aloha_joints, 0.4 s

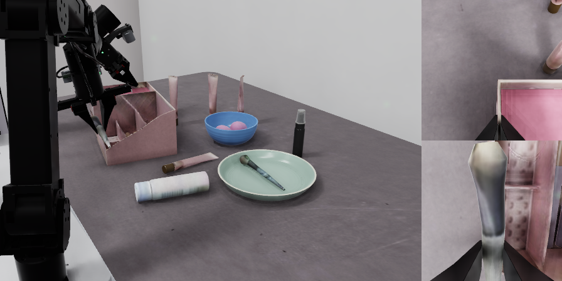R joints 61 110 87 -57 7 -20, 212 33 78, 16 9 -98, 97 -17 14, 16. L joints -12 86 54 -18 1 0, 383 223 111, 63 -13 -77, -21 -98 0, 2. Camera -55 -793 415, 52 75 -40, 82 -57 0
[-0.217, 1.493, 0.934, -0.317, 0.009, 0.004, 0.02, 1.065, 1.921, 1.515, -0.998, 0.116, -0.356, 0.17]

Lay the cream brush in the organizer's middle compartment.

[-0.217, 1.493, 0.934, -0.317, 0.009, 0.004, 0.00, 0.971, 1.978, 1.726, -0.999, 0.261, -0.400, 0.00]
